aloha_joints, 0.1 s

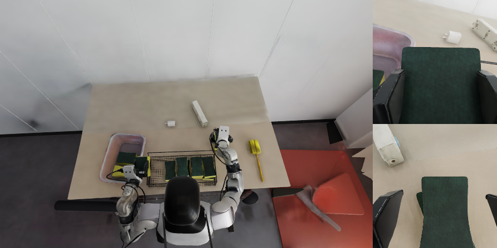R joints -51 -34 5 9 65 62 -42, 433 -177 111, 77 -5 -63, -7 -100 -1, 79. L joints 13 30 47 -53 -78 59 12, 251 230 155, 96 -11 -24, -5 -97 24, 56. Camera -82 -21 1110, 50 3 -86, 3 -100 -2
[0.225, 0.527, 0.823, -0.933, -1.364, 1.023, 0.201, 0.69, -0.896, -0.585, 0.089, 0.156, 1.141, 1.084, -0.737, 0.98]

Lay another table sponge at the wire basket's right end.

[0.140, 0.577, 0.704, -0.943, -1.556, 1.074, 0.475, 0.50, -0.894, -0.583, 0.087, 0.152, 1.144, 1.085, -0.742, 1.00]
